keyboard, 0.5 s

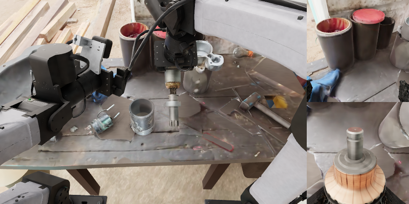R 48 382 431, -1 90 44, 100 0 2, 45. L -111 358 414, 42 28 86, 89 3 -45, 93. Camera 567, -1 78 63, 100 1 0

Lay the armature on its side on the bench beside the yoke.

R> d2 f40 s6 k12 q2 x45
